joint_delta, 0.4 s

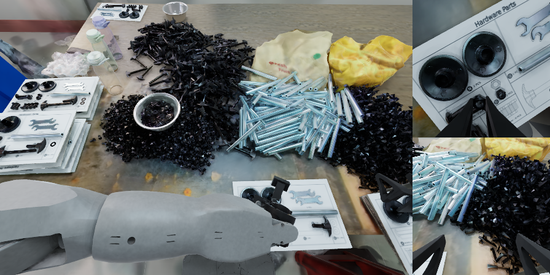R joints 29 -14 -25 120 -19 -29 15, 443 -447 157, 92 -1 -39, -2 -100 -1, 89. L joints 60 32 -103 -114 120 20 -60, 366 -75 63, 19 -26 -95, -47 -87 14, 16. Camera 324 124 640, 47 -1 -88, -1 -100 1

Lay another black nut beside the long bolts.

L507465480516504472500493
